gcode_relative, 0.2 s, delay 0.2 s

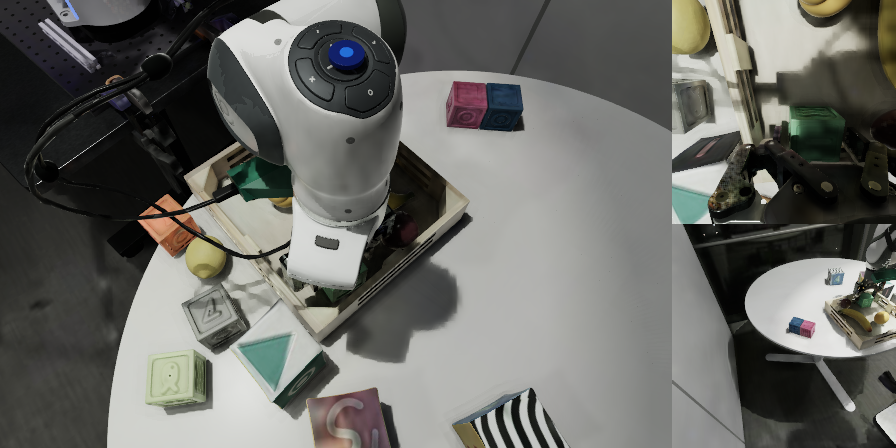R 630 -107 40, 0 0 -100, 27 96 0, 79. Camera 764 -264 571, -30 34 -89, 75 66 0

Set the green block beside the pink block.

G91 G1 X0.0 Y0.0 Z0.0 A0.0 B0.0 C0.0 S78.4
